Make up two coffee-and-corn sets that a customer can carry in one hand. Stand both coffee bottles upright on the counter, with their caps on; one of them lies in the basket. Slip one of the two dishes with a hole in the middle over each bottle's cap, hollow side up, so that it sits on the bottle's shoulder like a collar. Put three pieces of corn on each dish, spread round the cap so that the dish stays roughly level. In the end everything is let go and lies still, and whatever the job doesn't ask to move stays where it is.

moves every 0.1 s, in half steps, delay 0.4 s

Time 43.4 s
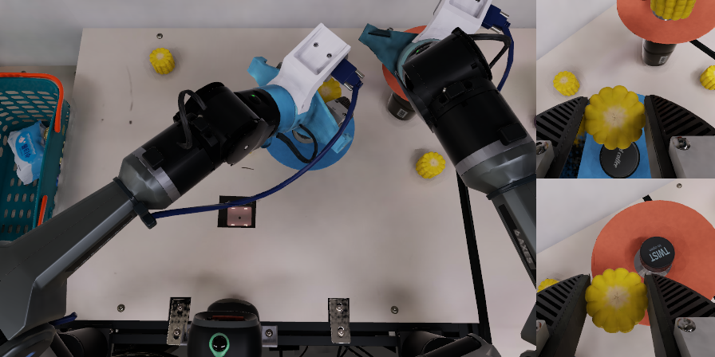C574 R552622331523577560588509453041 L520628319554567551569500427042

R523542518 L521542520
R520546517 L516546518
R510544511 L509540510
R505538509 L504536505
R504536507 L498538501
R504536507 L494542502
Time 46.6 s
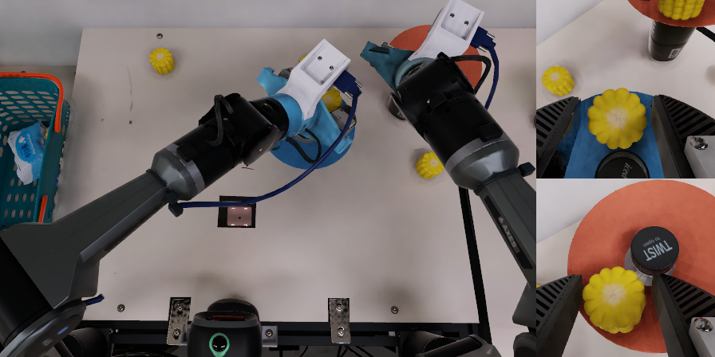C574 R556634333524577560588510453055 L522640324553567551569500428056

R488428502500494500515 L424432525506486494508
R473430509500488500515 L387446541510478491500
R444442527499472498509 L362480549510472491500
R421458541497462497500 L358504555510470492500
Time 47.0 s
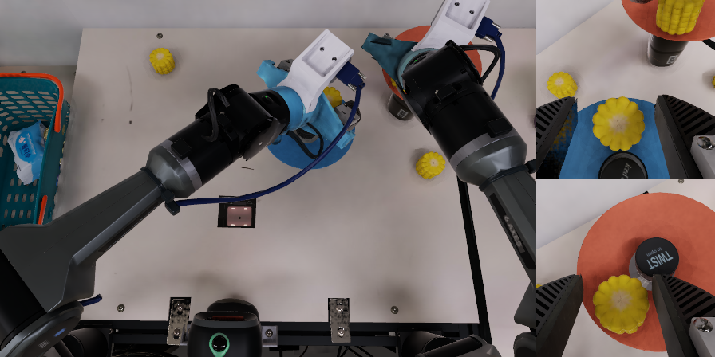C574 R555628334523577560588510453055 L522633324553567552570500428069

R399494552492452494500 L364530553509470495500
R391520554487448492500 L367546552507470496500
R397550551482448491500 L369554549505470496500
R404568548480448490500 L369556549505470496500
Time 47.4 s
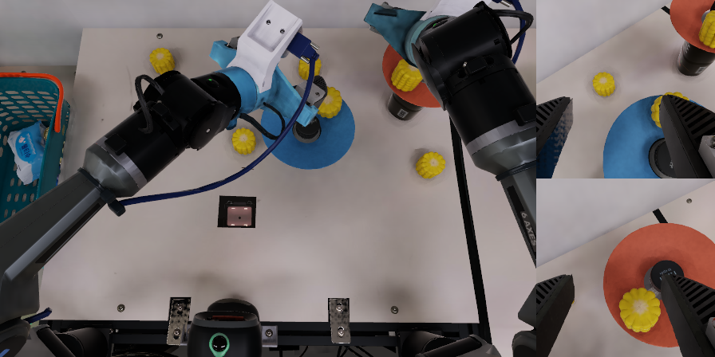C574 R549616338516576563593511464069 L502628331548562563579500439069

R424590537477452488500 L369554549505470496500
R440604530475454487500 L369554551508470498500
R452612522474456490500 L369556551508470498500
R458614520474456492500 L369564549506470498500
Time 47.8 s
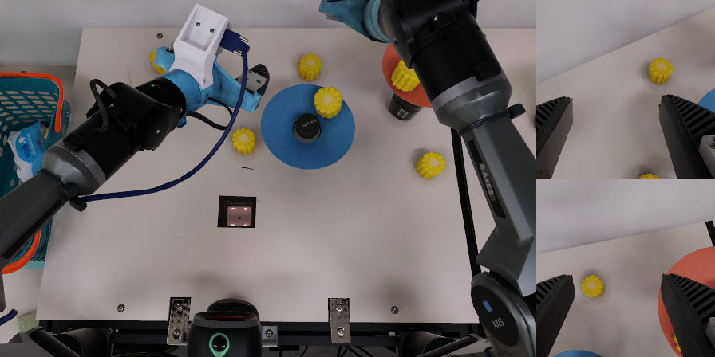C574 R533621348502580560599505491069 L480637340537560571589500454069

R466606517477462495500 L376568547504472499500
R472596518482466495500 L384564544504472499500
R482576514489478497500 L420560539504482499500
R490560514494488500500 L452558533502488499500
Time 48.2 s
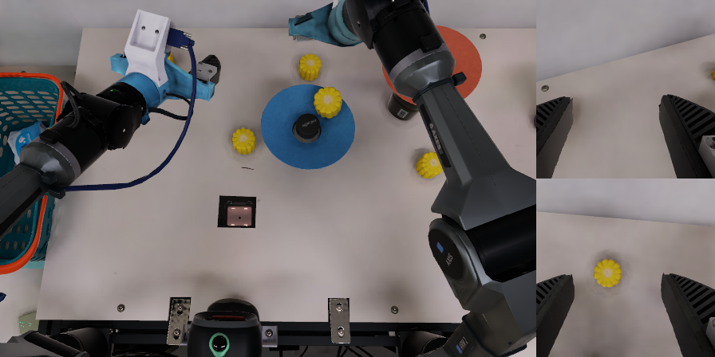C574 R523639352492588547599500517069 L458646348525556579595500470069

R495532510 L481540519
R499512511 L494522508
R499500509 L496504506
R501498508 L496498506
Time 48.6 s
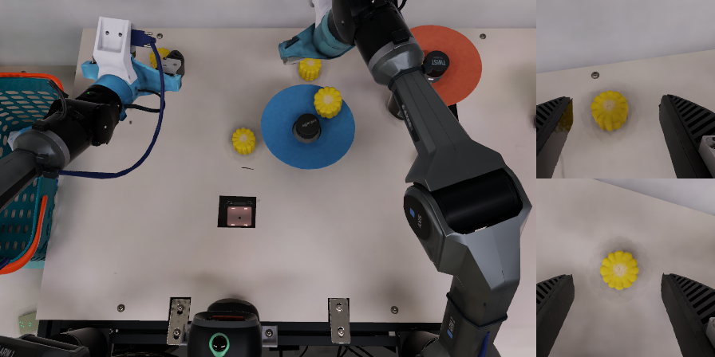C574 R520654354488592536595499532069 L442656355515555582598500482069

R500498506 L497500503
R500500506 L497500503
R500500506 L497500503
R501500504
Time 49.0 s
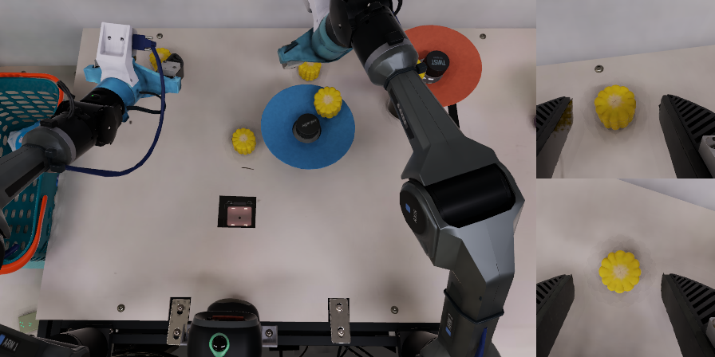C574 R520656354488592536595500532069 L442658355514556582599500483069

hold
hold
hold
hold
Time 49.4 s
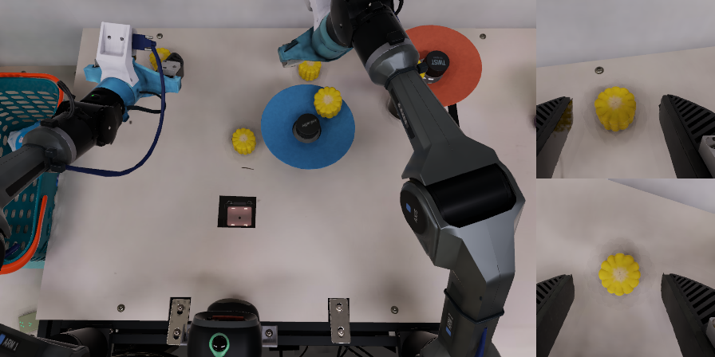C574 R520656355487592537595500532069 L442658355514555582599500483069

R495526504 L499518515
R490550509 L499538530
R490566514 L499552536
R491570511 L503554535
R491558511 L505546528
R490548509 L506536523
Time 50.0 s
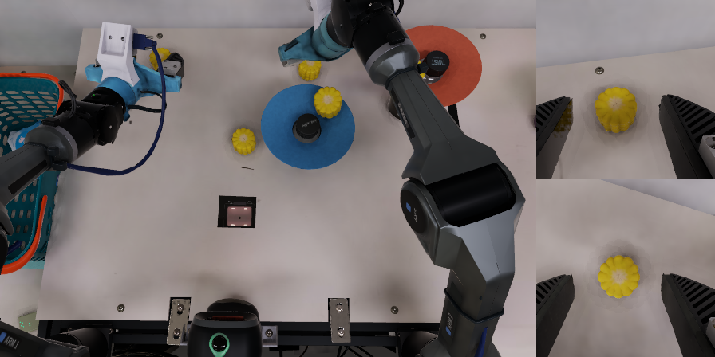C574 R519658356487592538595500532069 L442661358514555582599500483069

R494528506 L503518516
R494512502 L502506508
R496502499500500500460 L501496504502500499460
R496498499500500500460 L503494501502500499460
